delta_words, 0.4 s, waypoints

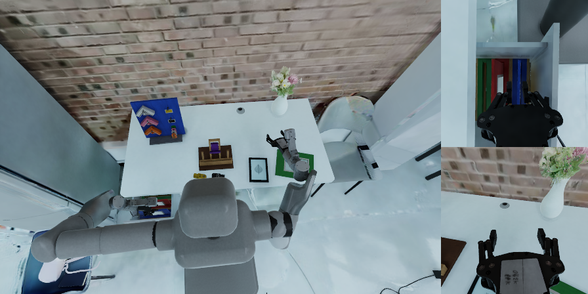R 271 1000 607, -28 28 92, 96 -1 29, 70. L -373 1242 295, 52 84 12, 11 8 -99, 18. Camera 1220, -1 88 47, 100 1 0

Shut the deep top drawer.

L right 4 up 37 near 40 tipaway 9 ccw 8 tipright 5 open 2
